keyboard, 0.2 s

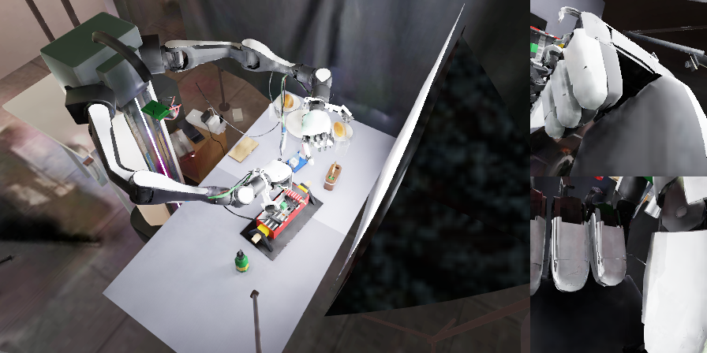R 44 1062 689, -9 89 46, -68 28 -68, 9, tips 34 87 69, 35 51 74, 22 74 4, 40 70 -7, 51 71 -24. L 175 913 724, -31 94 -12, -24 -20 -95, 79, tips 30 -120 86, 32 -15 89, 20 -70 21, 33 -71 6, 48 -69 -7. Camera 1161, 0 83 56, 100 0 0

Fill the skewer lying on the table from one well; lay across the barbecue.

R> x9 L> d3 f1 w2 q1
